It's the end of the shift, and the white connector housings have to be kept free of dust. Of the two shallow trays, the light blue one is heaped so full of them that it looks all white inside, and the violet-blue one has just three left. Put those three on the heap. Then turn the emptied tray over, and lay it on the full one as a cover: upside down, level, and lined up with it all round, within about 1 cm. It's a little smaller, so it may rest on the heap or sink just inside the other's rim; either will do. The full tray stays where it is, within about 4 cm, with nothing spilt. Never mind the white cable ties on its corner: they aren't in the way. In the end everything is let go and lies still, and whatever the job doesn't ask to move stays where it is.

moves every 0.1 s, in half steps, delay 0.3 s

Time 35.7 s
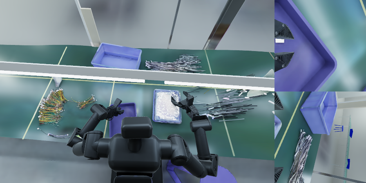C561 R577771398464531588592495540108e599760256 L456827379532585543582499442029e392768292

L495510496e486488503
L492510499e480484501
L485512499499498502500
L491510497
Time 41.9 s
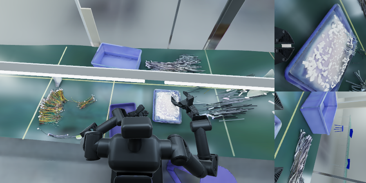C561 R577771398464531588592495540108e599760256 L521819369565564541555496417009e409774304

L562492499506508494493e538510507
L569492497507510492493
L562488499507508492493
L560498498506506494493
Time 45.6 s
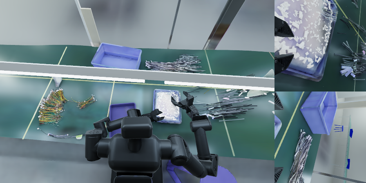C561 R577771398464531588592495540108e599760256 L550819364575559530530510405039e425771319

L438502490512522519500
L449500501512514515500
L452500498510514514500
L436502490512522519500
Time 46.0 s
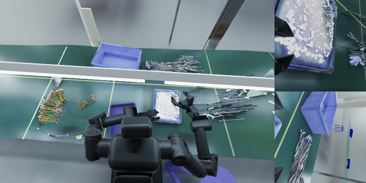C561 R577771398464531588592495540108e599760256 L539817363572565524514520403039e416765325

L449500501512514515500
L450500497510516514500
L436502490512522519500
L449500501512514515500
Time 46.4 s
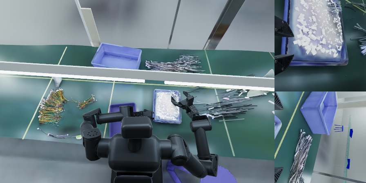C561 R577771398464531588592495540108e599760256 L529817363568570522501529404039e407757329

L450500497510516514500
L434502493512522519500
L449502501510514514500
L453500496510514514500
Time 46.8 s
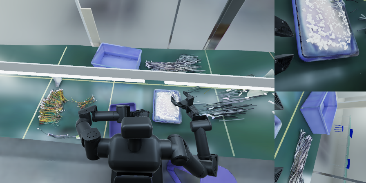C561 R577771398464531588592495540108e599760256 L519817361562576518485535407039e401749332

L437500492512522519500
L450500497510516514500
L450500497510514514500
L435500491510522519500
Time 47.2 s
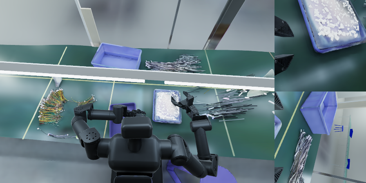C561 R577771398464531588592495540108e599760256 L507817360555582517468539414039e395741333

L450500497508516513500
L449500499510514514500
L435500491512520519500
L449502494510514514500
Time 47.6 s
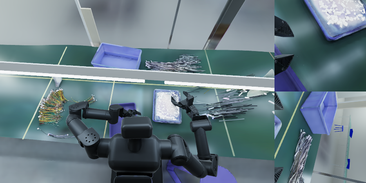C561 R577771398464531588592495540108e599760256 L497816359548586517454541421039e389733333

L451502495508516513500e474478482
L435500491510522519500
L448502496508512513500
L451500495510514514500
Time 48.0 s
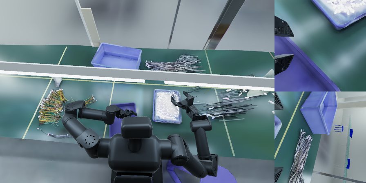C561 R577771398464531588592495540108e599760256 L486816358541590517440541431039e384726331

L436500494513522517500
L451502495508514513500
L449502494508514513500
L437498492513522517500
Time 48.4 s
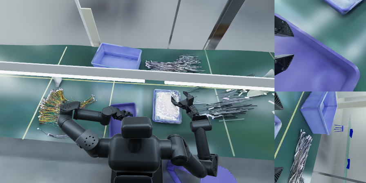C561 R577771398464531588592495540108e599760256 L474816357533592520426538444039e379721327

L448500496508512513500
L451500495508512513500
L436500494512522519500
L450502492508514513500
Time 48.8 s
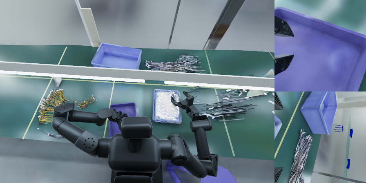C561 R577771398464531588592495540108e599760256 L464816356526594523417534455039e374717321

L451500495508514513500e476498455
L436498494510520519500
L451502495507512511500
L454504498507512511500
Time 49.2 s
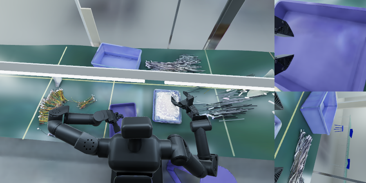C561 R577771398464531588592495540108e599760256 L453815355518594528408527470039e369715314

L446506497510514514500
L448508496508510513500
L461512497505508508500
L468514499504506506500
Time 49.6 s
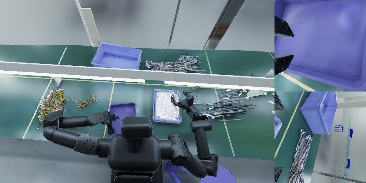C561 R577771398464531588592495540108e599760256 L443816355513594532403519482039e365715305

L472514496501504504500
L478510496501502503500
L481508500503502503500
L488508498
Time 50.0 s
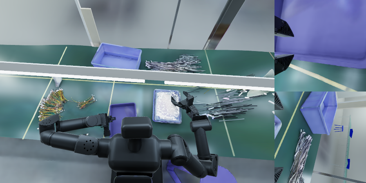C561 R577771398464531588592495540108e599760256 L436818354510594534402515488039e363715299

L490510498
L488512498
L487514495
L487514495
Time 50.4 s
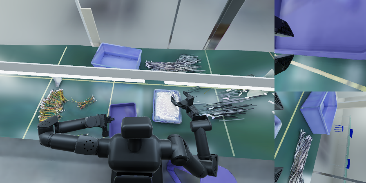C561 R577771398464531588592495540108e599760256 L434819354509593536402514490039e363715297

L491510495
L495506496
L497504497
L497504497
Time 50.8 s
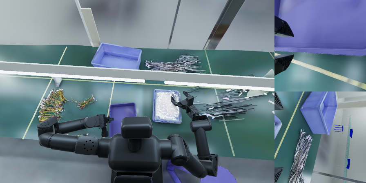C561 R577771398464531588592495540108e599760256 L432820354509593536401514490040e363715296

L497504497
L497504497
L499502497
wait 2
L500522500499502502500
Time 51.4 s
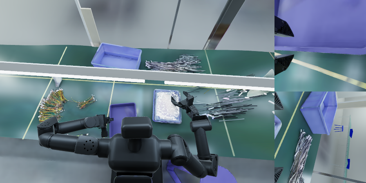C561 R577771398464531588592495540108e599760256 L432821354509593535402514489040e363715297

L500540500
L500540500
L501526498
L500520500500500500493
L500520500500500500493
L500520500500500500494
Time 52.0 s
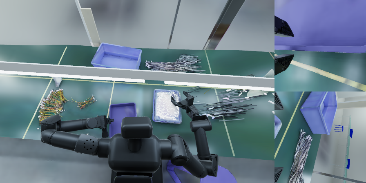C561 R577771398464531588592495540108e599760256 L432828354509593535401513490040e364716302

L502516501
L500514500
L500510500
L500510500
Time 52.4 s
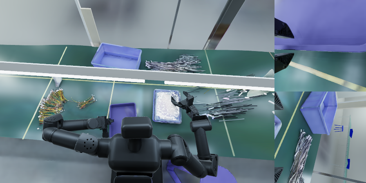C561 R577771398464531588592495540108e599760256 L432831354509593535401513490033e365717304

L502512501
L502508501
L500504500500500500468
L501500503500500500468
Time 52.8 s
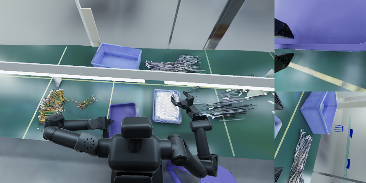C561 R577771398464531588592495540108e599760256 L432834354509593535401513490032e366718306

L501500503500500500479
hold
hold
hold
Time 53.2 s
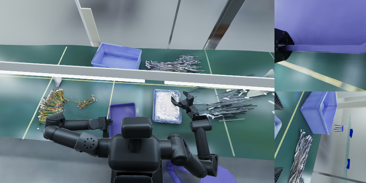C561 R577771398464531588592495540108e599760256 L432834354509593535401513491004e366718306

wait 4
R495494496503494497483 L499486502
R490490492506490496483 L499472502
R485488484509482493480 L507446505
R477484477512474490487 L512428509501502496497
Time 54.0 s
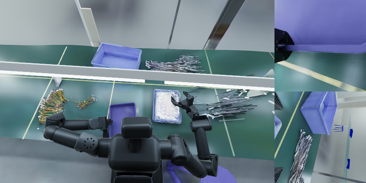C561 R576770398462530588591494541106e599759255 L431834353508594534401512490004e366718305

R486492484507484492494 L513446511504502495497
R485490482507482492500 L520456522502508490497
R473478473513472488500 L530456522497514486497
R472478471514470484500 L538454541496516482497
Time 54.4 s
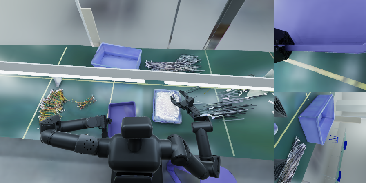C561 R572767394452526584584486553085e601757254 L432824354509593534401514490004e364715300

R470478472514468486500 L545464542495520479497
R472478473516468486500 L546468544497522480497
R473476473516468486500 L547470540495520479497
R469476474516468486500 L550470539493520478497
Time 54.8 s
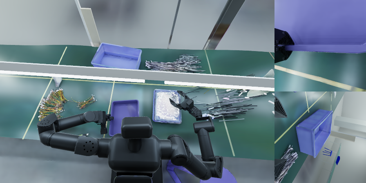C561 R565761388436523573568472568085e604754254 L440817358526593526404527501004e364713302

R471474475516468485500 L550470537492520480497
R469474474516468486500 L551470535494520481497e527494554
R469474474516468486500 L554472534495522479497e531498556
R469474474516468485500 L558474529491520478497
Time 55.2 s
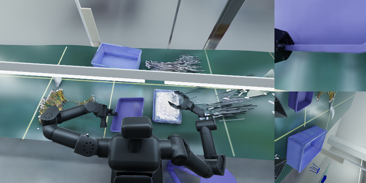C561 R558756382422523558546458578085e607752257 L451811364544589515410542513004e368709312

R470474477516468485500 L558474527490520480497
R468472476516468486500 L558474527492520480497
R469472474517466487500 L561474524492520480497
R469472474517466487500 L561474524492522480497
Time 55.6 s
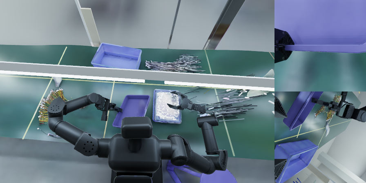C561 R551751375413526541521445581085e610749264 L463805370559581503421557523004e376708325

R468470476516468486500 L562474522493522478497
R481480487510482491500 L535486515496512488497e534512529
R481482487511482493500 L536486511495510490497
R473480475512472490500 L553476513492516482497
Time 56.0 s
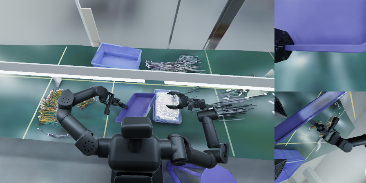C561 R544745369408531522496435576085e613746273 L476799375571570488436571530004e387708336

R482482485509480493500 L543480511494512487497
R481480487512482491500 L538484512495512490497
R477480481512476490500 L546478508493516485497
R480478484512480491500 L545480510496512488497
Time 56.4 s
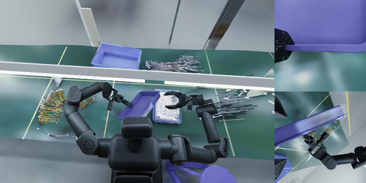C561 R540742366407535511482430569085e614744280 L484796378575562479445577532004e397710344

R484482490508484495500 L533488508497510490497
R485486488506484494500 L528488504495510490497
R486486491506488496500 L528488504496508492497
R490488492506490496500 L522490504498506495497
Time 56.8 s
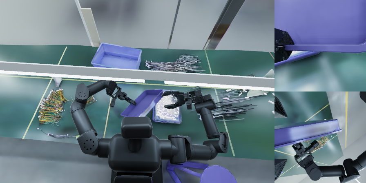C561 R537739362409541500468427561085e614743286 L492792380578554470456583534004e406711349

R490492492505490498500 L518490502498506495497
R491492495504494499500e507482509 L513494500498504495497
R495494496503494499500e510478508 L511496500
R498496495503494497500 L511496500497504497497
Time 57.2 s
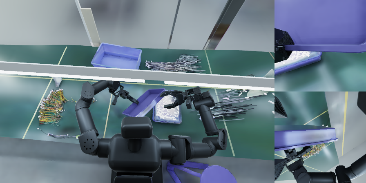C561 R534737360410544495461426555085e614741290 L497790380579550465461586534004e413713351

R493494495503494497500 L515492501498506495497
R493494495503494497500 L513496500
R495496496 L506498500
Re504490501
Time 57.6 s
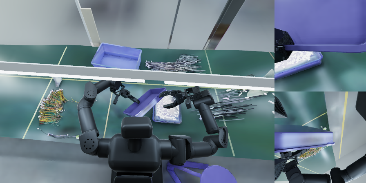C561 R533736359411545492458426552085e614739292 L500788381580547462465587534004e416713352

Re504490499
L501498496
L501498496
L501498496
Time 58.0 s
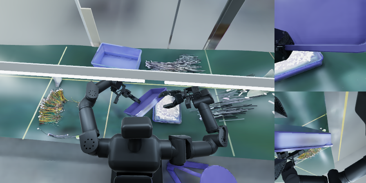C561 R533736359412546491456426551085e614739293 L500788381580547462465587534004e418714353

hold
hold
hold
hold
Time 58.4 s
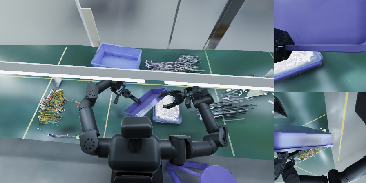C561 R533736359412546491456426551085e614738293 L500788381580547462465587534004e418714353

R487508500500500500486
R475514499500500500486
R467520497500498500486
R467518497500498500493
R472514496
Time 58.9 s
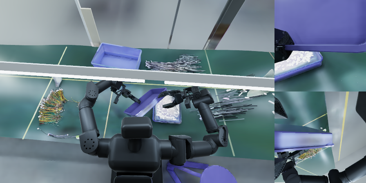C561 R531737359412546491456426551075e614739293 L500788381580547462465587534004e418714353

R478510496
R482510496
R486508497
R486508497
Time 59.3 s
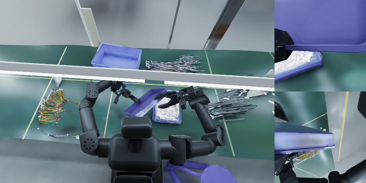C561 R525740359412546491456426551069e613741294 L500788381580547462465587534004e418714353

R484508496
R484508496
R486508497
R491504497499498502460
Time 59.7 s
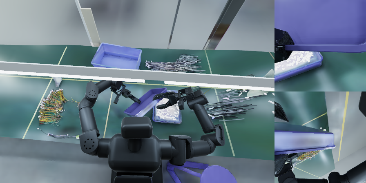C561 R523741359412546491456426550069e612743294 L500788381580547462465587534004e418714353

R495502496499498502460
R499502497500500500460e504492501
R500502500500500500460e504492499
R500502500498500499460
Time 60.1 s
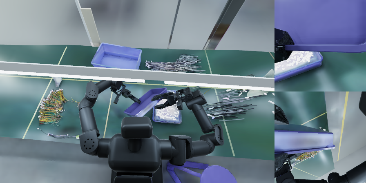C561 R521742358411545490456425550052e611743295 L500788381580547462465587534004e418714353

R500500500498500499460
hold
hold
hold
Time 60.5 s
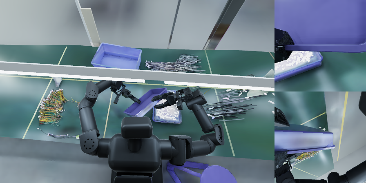C561 R521742358411545490456426551052e612743295 L500788381580547462465587534004e418714353

hold
L499500502499500497527
L499500502499500497527
L499504502502500501521
L498504499501500503508
hold
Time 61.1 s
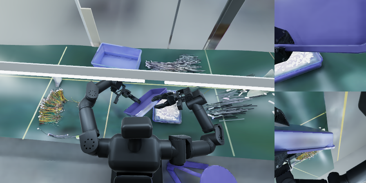C561 R521743358411545490456426551052e612742295 L501787381581545461467588533023e418714353

hold
hold
hold
L487496506500500500505
